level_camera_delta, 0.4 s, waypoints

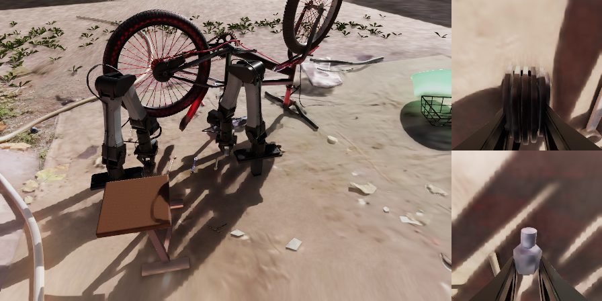R 2 907 1189, 0 100 -1, 99 0 -12, 26. L -379 919 1115, -1 100 -1, 100 1 -5, 36. Camera 951, 0 60 80, 100 0 0

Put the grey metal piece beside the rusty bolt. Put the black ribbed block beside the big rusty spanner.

R498512490499494501474 L501500500500500500464
